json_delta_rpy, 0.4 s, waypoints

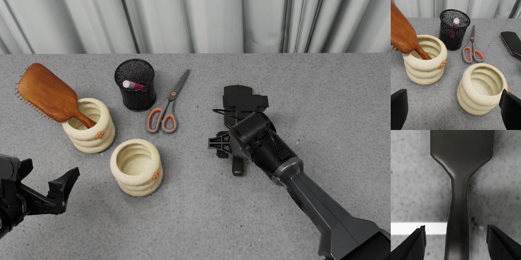R 392 -95 58, 30 4 -95, 2 -100 -4, 55. L 266 248 225, 79 -31 -53, -28 -95 15, 81. Camera -1 -4 861, 48 1 -88, 0 -100 -1

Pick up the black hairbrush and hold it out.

{"right": {"position": {"x": 8.6, "y": -1.6, "z": -28.8}, "rotation": {"roll": -1.7, "pitch": 3.1, "yaw": -3.2}}, "left": {"position": {"x": -0.1, "y": 0.0, "z": 0.2}, "grip": 0.80}}
